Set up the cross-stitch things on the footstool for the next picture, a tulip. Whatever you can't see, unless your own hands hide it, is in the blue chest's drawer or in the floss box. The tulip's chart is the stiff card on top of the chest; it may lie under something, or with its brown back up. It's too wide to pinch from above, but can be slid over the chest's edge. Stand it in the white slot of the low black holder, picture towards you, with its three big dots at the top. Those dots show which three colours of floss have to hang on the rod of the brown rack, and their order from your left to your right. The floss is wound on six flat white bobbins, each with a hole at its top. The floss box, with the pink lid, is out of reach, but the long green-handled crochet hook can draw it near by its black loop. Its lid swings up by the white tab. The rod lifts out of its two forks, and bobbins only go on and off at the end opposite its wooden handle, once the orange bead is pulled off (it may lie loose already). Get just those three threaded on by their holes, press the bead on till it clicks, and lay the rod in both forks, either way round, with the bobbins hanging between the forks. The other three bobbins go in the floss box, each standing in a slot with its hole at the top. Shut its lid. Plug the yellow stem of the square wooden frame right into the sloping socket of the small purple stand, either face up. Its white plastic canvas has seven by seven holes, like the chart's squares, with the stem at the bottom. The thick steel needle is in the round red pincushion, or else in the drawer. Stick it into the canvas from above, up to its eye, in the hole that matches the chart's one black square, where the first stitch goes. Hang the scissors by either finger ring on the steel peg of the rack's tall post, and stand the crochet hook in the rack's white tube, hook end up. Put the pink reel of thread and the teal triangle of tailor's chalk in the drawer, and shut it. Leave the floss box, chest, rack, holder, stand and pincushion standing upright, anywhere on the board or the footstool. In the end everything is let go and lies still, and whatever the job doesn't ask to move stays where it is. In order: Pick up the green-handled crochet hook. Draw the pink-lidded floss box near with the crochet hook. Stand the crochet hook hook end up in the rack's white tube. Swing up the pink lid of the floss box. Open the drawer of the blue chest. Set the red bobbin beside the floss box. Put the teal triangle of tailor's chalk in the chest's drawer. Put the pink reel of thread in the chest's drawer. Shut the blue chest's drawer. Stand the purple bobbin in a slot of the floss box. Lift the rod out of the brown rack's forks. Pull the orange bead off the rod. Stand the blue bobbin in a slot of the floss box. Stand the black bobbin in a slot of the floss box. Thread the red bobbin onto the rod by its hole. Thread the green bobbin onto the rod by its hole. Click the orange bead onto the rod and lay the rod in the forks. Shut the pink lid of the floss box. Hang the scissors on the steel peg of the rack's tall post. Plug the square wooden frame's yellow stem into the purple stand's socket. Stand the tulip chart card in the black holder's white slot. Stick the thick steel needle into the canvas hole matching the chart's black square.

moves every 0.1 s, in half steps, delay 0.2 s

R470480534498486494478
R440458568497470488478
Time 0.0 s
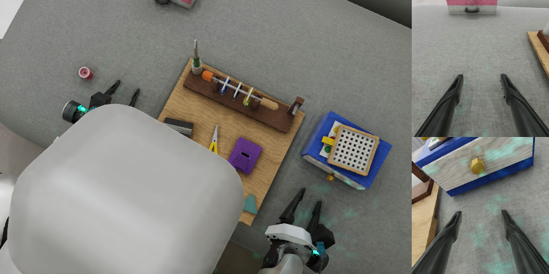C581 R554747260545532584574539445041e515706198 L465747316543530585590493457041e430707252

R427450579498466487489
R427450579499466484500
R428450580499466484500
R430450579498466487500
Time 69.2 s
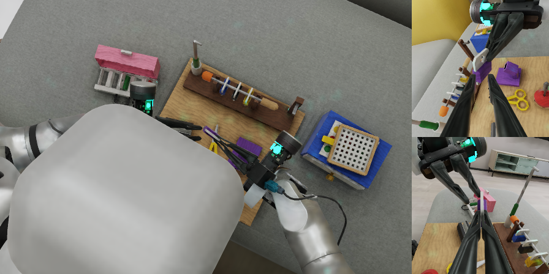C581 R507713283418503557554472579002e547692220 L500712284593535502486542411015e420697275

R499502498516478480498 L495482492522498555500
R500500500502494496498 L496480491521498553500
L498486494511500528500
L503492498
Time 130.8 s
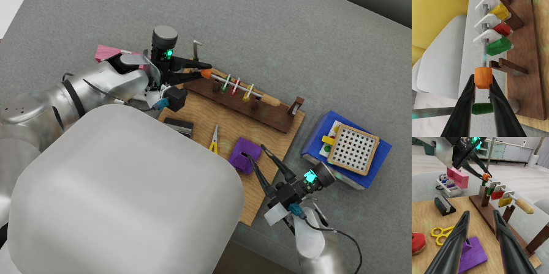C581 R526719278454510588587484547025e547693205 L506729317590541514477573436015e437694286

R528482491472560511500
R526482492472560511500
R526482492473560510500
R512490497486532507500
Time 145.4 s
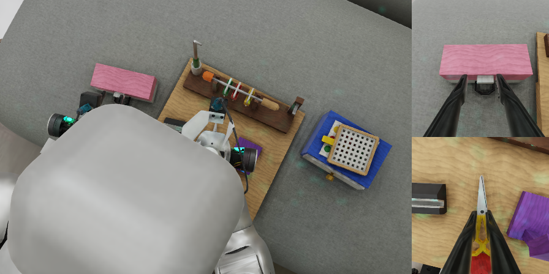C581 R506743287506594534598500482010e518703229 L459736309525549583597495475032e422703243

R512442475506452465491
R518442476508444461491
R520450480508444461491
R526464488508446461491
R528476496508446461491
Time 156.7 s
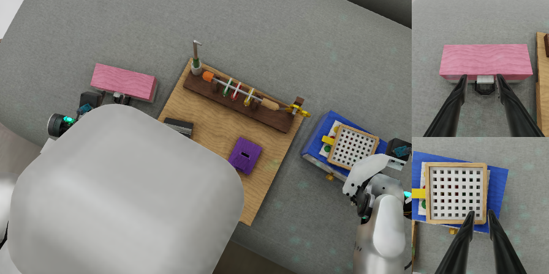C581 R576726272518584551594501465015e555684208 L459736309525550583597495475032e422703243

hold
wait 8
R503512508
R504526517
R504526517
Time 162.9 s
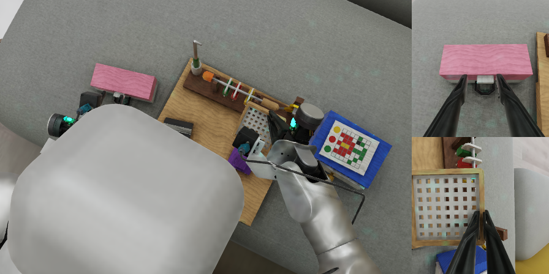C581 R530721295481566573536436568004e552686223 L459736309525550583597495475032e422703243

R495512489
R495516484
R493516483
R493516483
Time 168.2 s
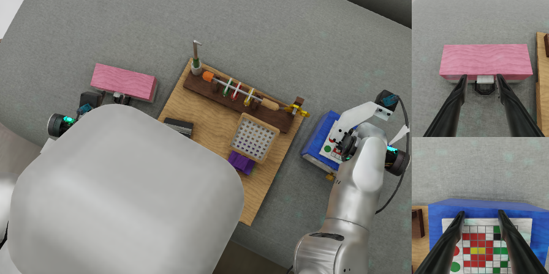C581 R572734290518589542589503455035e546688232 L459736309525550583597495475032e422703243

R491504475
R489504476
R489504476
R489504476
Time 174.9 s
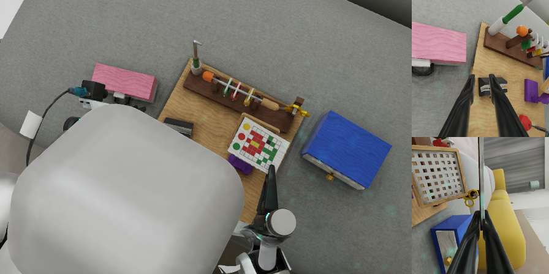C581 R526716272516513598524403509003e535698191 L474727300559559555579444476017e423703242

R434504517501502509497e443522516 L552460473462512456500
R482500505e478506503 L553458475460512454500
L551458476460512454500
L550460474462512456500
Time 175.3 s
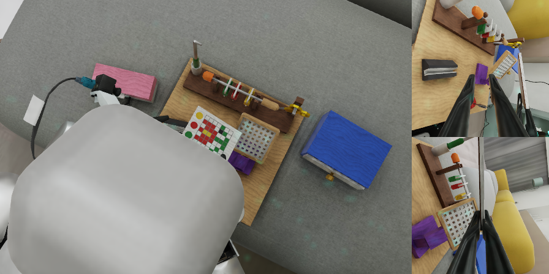C581 R509716276517512598531405507003e522704196 L486719294582548531553415491017e429705243

L529478486479506475500e507502507
L506494498496500493500e491500508
hold
hold
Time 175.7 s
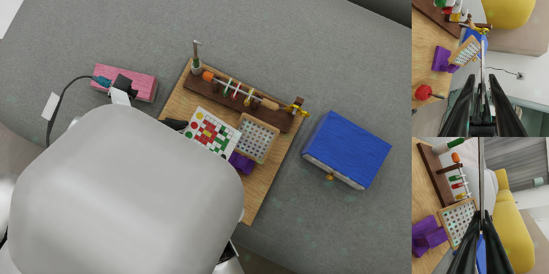C581 R509716276517513598531405507003e522704196 L494713290593531518530405507017e433706244

hold
L517506503
L532510508498502501500
L533508507
L525506505
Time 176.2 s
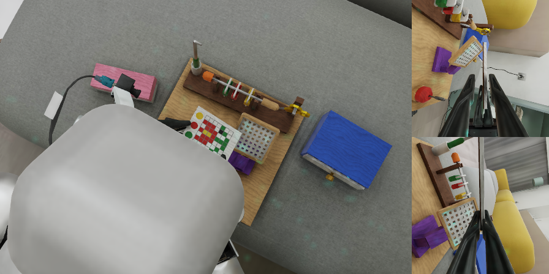C581 R509716276517512598531405507003e522704196 L496714291593532517531405507017e434707245

L516502502e493502519
L510500501e486500519
L503502501501500502483
L501500502501500502483
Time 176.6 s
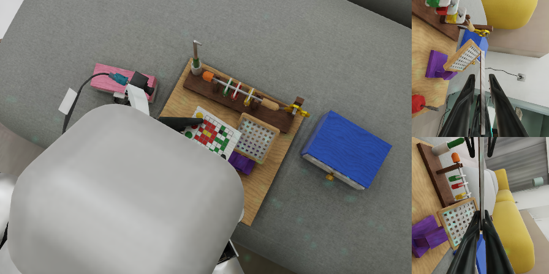C581 R509716276517512598531405507003e522704196 L500715292593532517531405508017e436707248

hold
hold
hold
hold
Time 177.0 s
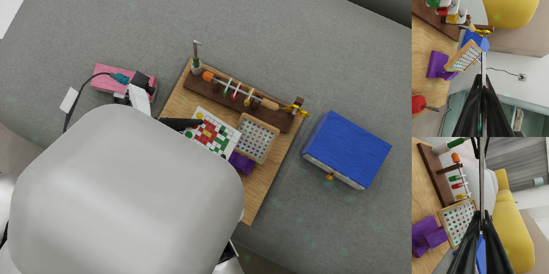C581 R509716276517512598531405507003e522704196 L500715292593532517531405508004e435707249

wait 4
R500500500500500500514
R500500500500500500514
R500500500500500500510
hold
hold
hold
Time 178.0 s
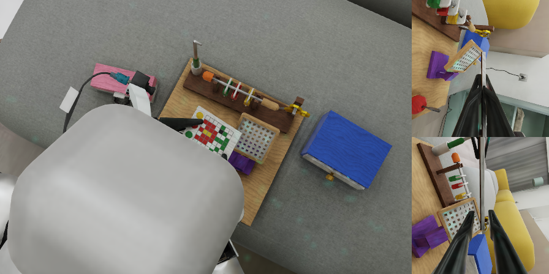C581 R509716276517512598531405507016e522704194 L500715292593532517532405507004e434707251

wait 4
R496496472 L497504502518522502497
R494492444501500504500 L493508504536542507497
R510498450499506532500 L491512508544548512497
R527498468497512557500 L491512508544548512497
R537498483497514562500 L491510508544548512497
R541498493498512563500 L492512510544548512497
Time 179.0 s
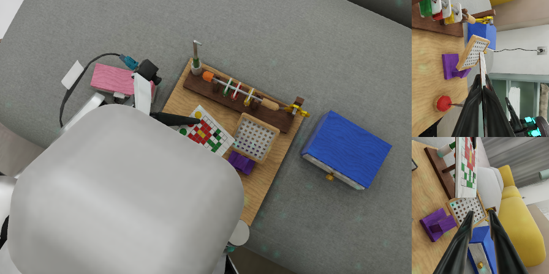C581 R510715267517516597547412506017e523701188 L499716293594535498534410473004e431706260

R545498504498512563500 L492512510543548510497
R551496512497514562500 L492510510543548510497
R559494524499514560500 L490510511544548512497
R561494532500512562500 L490510511544548512497
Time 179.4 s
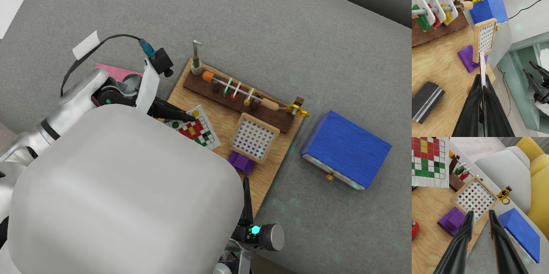C581 R518716267516526595584445501017e527699186 L497719294586547478523427435004e429702272

R565494541500512562500 L490510511543548510497
R570494548499514560500 L492510513543548510497
R541494530500508533500 L492510513543548510497
R511496510502502506500 L492510513543548510497
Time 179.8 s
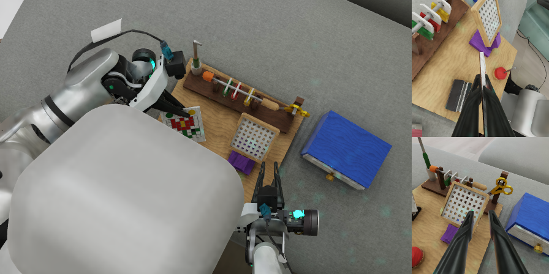C581 R531715274510534593599491493017e531700190 L495721296571562466498454411004e431698280

L496506508524526508497e500478526
L499500503507506503497e494486516
hold
hold
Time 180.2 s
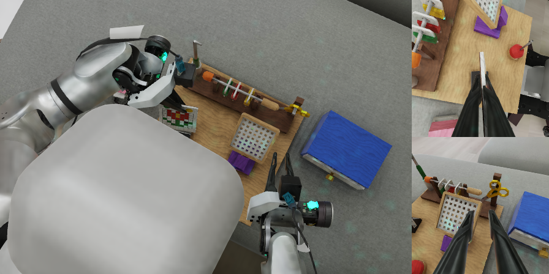C581 R535715276509535593600500490017e532701193 L494722298558574466477474406004e433694285

hold
L499506498505506497497
L496514498512510492497
L498510497507506496497
Le496494505
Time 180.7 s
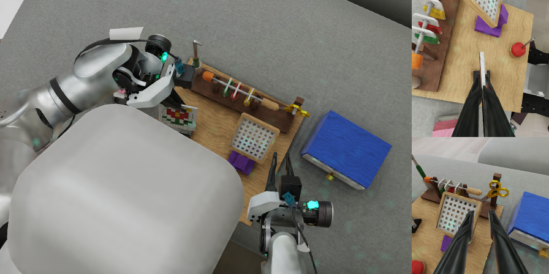C581 R535714276509535593600500490017e532701193 L494724298558574467472480406004e432694286

L501504497e494492509
L497512499
L499514498
L499514496
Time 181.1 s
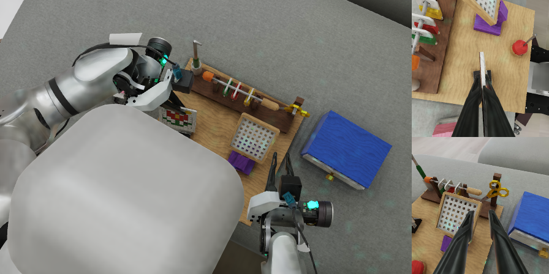C581 R535714276509535593600500490017e532701193 L494725297559574467472480406004e431693286

L498518494e494492506
L498520494e494488509
L496512501501500502520
L497504499500498500520
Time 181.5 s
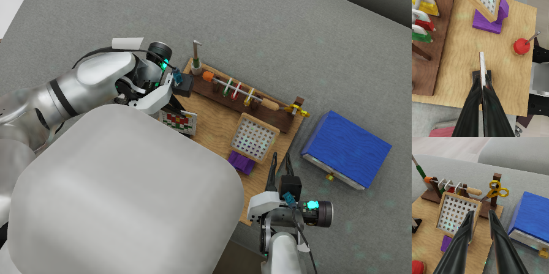C581 R535714276509535593600500490017e532701193 L494728296559573466471480406004e431693286

L500502500500498500514
hold
hold
hold
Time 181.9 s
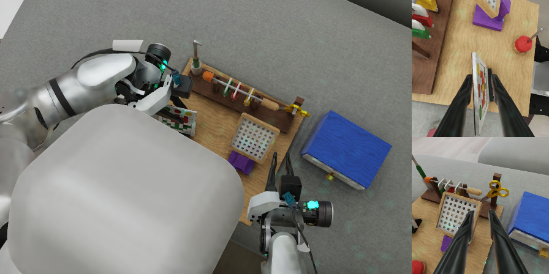C581 R535714276509535593600500490017e532701194 L493729296559574467472480406023e430692287

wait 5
R476512492476492504500 L486482507
R451526484452486507500 L472464516
R443528482448482508500 L462468525507480488500
R443528482448482508500 L457474528513462477500
R444526484448482508500 L450486526515452471500e416474471
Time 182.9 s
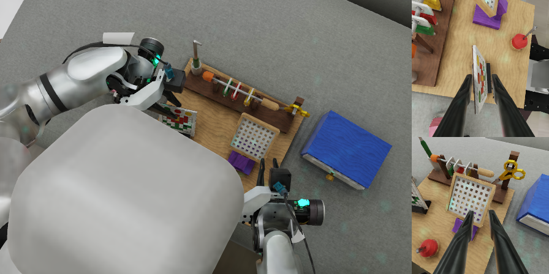C581 R526720273499561579600503499017e533701197 L489723300564571472477483404023e424690286

R444526484448482508500 L452490525515448469500e423472467
R444526484448482508500 L449492521515448471500
R444526484448482508500 L450490523515446469500
R444526484448482508500 L450490523515446469500
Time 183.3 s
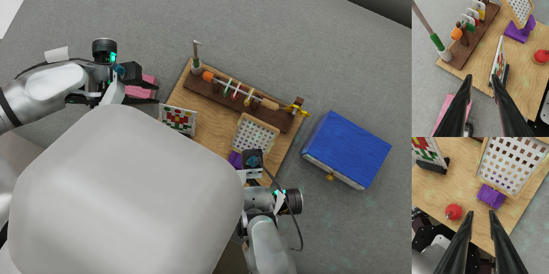C581 R514726269486587547599511509017e534702207 L479719306584554510514496401023e410686279

R444526484448482508500e551464589 L450490523515448469500
R476514492471490500500 L470496513508472483500
L492502498501494497500
hold
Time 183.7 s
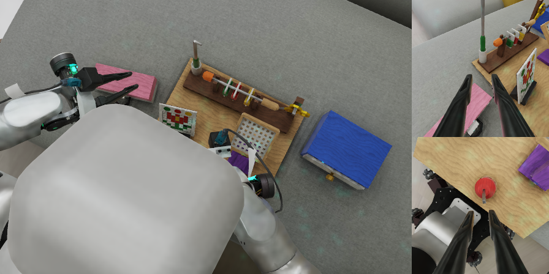C581 R504731266477596515597521515017e537700219 L471717310584535542544500410023e403685272

hold
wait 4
R497516499502504503500
R496532501502510506500
R496532501499506503500
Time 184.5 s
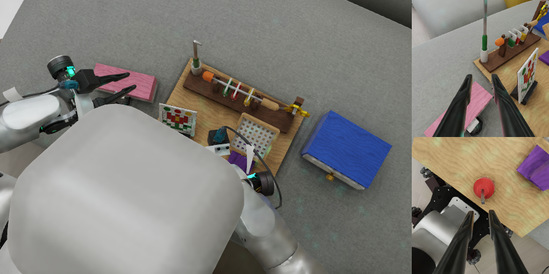C581 R504732266477596516597520514017e537700220 L471717310584534543546500411023e403685271

R492524503
R492516503e503496508
R496508501e507494507
R501502502500500500483
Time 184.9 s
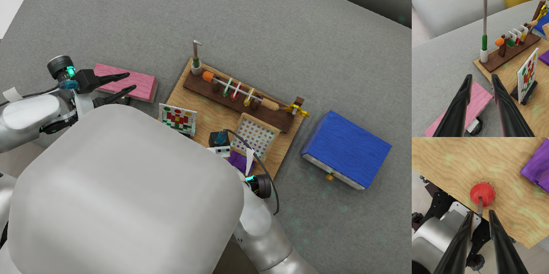C581 R503737266477596517597522511017e536701219 L471717310584534543546500411023e403685271

R500502500498500501483
R500500500498500501495
hold
hold
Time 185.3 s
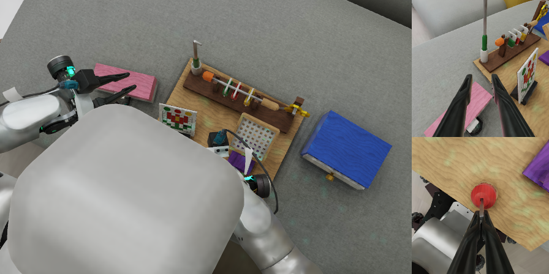C581 R503738266477596516597522511003e536700220 L471717310584534543546500411023e403685271

hold
R502486496
R506472494
R511458495
R513450494
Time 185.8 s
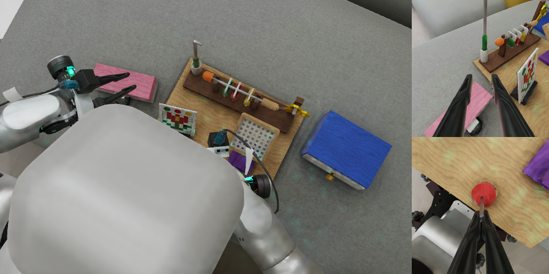C581 R503735266476596516597522511003e538700220 L471717310584534543546500411023e403685271

R508470497
R502492499e511490502
Re508494502
hold
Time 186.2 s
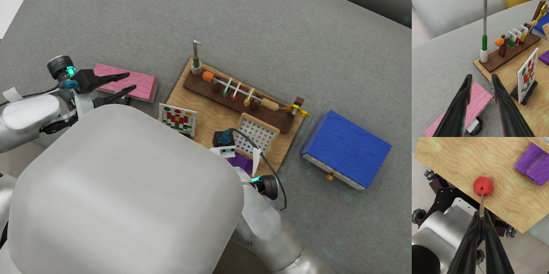C581 R505729265476596516597522511003e540698220 L471717310584534543546500411023e403685271

hold
hold
R523478513531492492497
R546454527558486483497
R559462528556502468497
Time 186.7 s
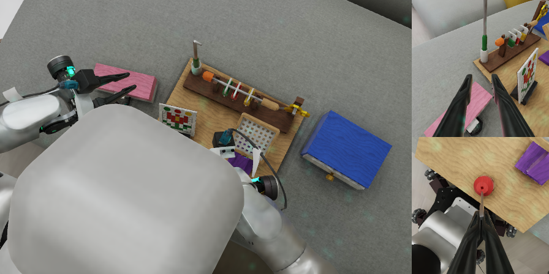C581 R507727266478594525597519516003e542696219 L471717310584534543546500411023e403685271

R562476529548520457497
R558498527525530450497
R555514526507538445497
R525510517502522470497e476518518
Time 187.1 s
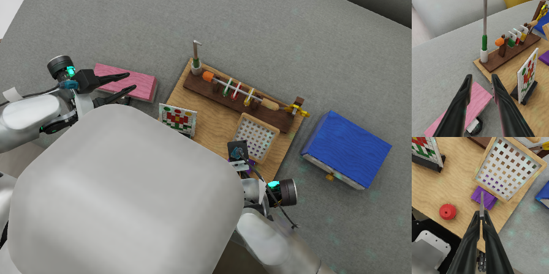C581 R519721272505584554599488509003e546694215 L471717310584534543546500411023e403685271

R501502504e483516497
hold
hold
hold
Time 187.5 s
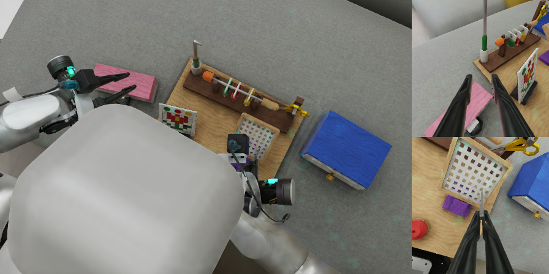C581 R524723275528580553595470496003e543696218 L471717310584534543546500411023e403685271

R499500503
R499502506
R499502503
Re490508492
R502504503e483514489
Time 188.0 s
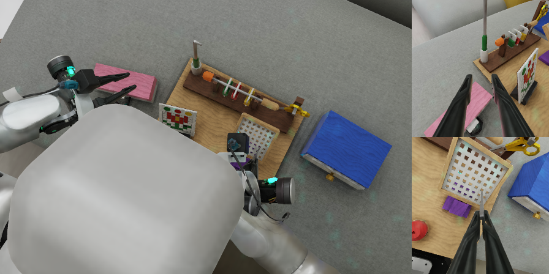C581 R524723275528580553595470496003e543696218 L471717310584534543546500411023e403685271

R501508504
R502510506
R503510508
R502506503e483512492
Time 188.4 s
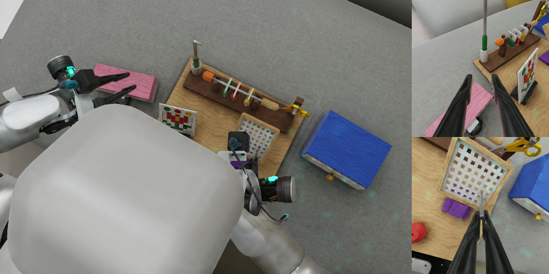C581 R524724276528580553595470496003e541698217 L471717310584534543546500411023e403685271

Re485512491
hold
hold
hold
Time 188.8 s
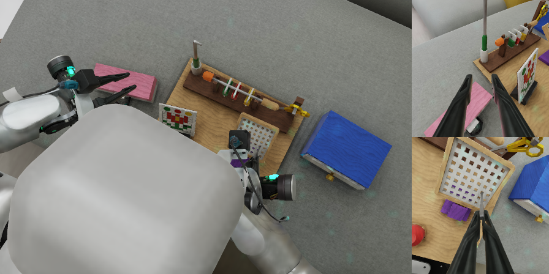C581 R525725276528580553595470496003e539700216 L471717310584534543546500411023e403685271

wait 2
R502506506
R504512509
R506518513
R507522514e479512497
R506520513e476514496
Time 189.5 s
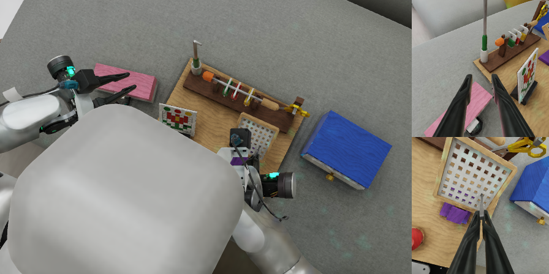C581 R525728278528580553595470496003e538700217 L471717310584534543546500411023e403685271

R504518509
R503508505500500500514
R501502502500500500508
hold
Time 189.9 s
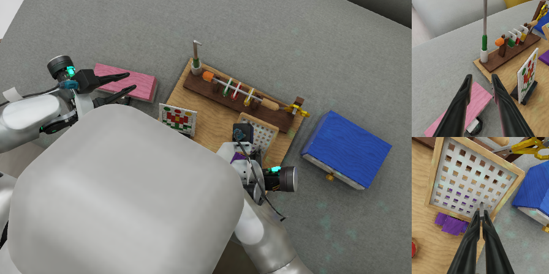C581 R527731280528580553595470496004e535702217 L471717310584534543546500411023e403685271

hold
hold
hold
hold
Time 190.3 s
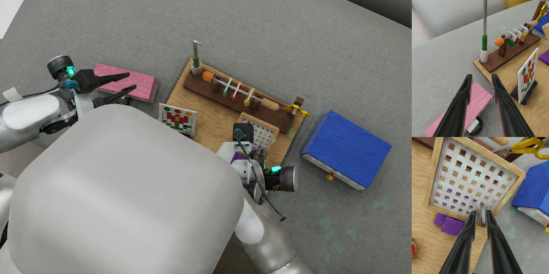C581 R527731280528580553595470496011e535702217 L471717310584534543546500411023e403685271

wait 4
R495482489
R489466476503498501500
R524464467525496510500
R557466463546494520500
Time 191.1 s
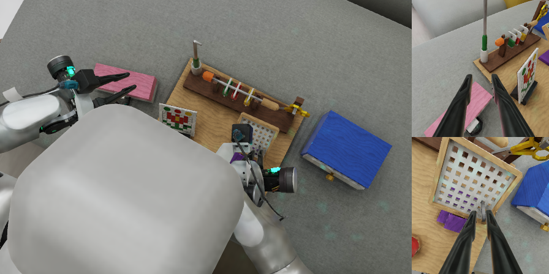C581 R526728279527580554595470496011e536701214 L471717310584534543546500411023e403685271

R574470459552494521500e530462382
R574472459552492521500e517456398
R572476457550494522500
R546488472529498512500
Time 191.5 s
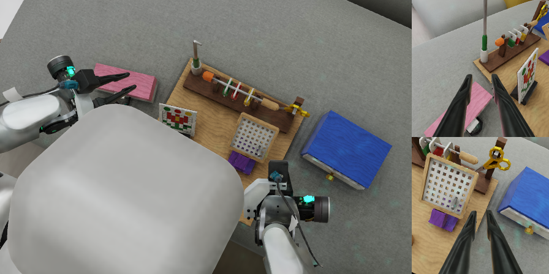C581 R538719272511555583599489494011e542694196 L471717310584534543546500411023e403685271

R546486472529498512500
R531486482524496511500
R512502490
hold
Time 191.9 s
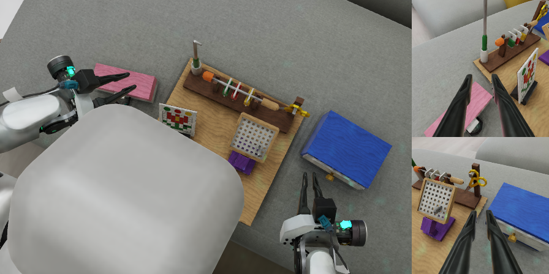C581 R548715267504534594600500495011e544689186 L471717310584534543546500411023e403685271

hold
hold
hold
hold
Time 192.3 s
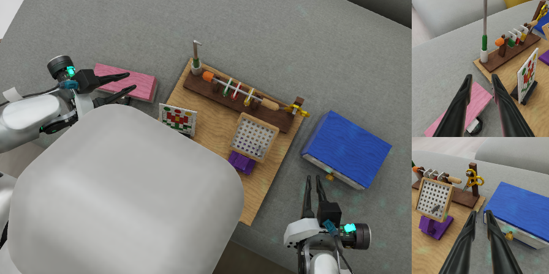C581 R548715267504534594600500496011e544688186 L471717310584534543546500411023e403685271

hold
hold
hold
hold
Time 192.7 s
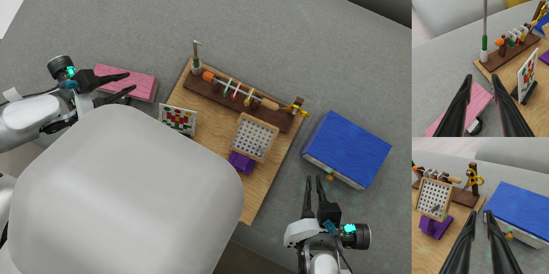C581 R548716267504535594600500496011e544688186 L471717310584534543546500411023e403685271

hold
hold
hold
hold
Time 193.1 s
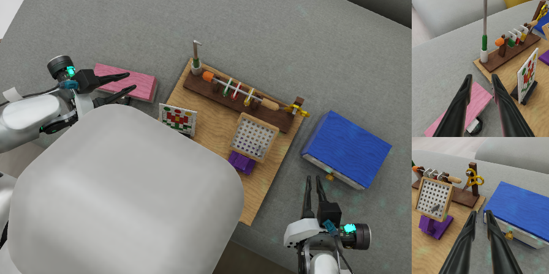C581 R548716267504535594600500496011e544688186 L471717310584534543546500411023e403685271

done
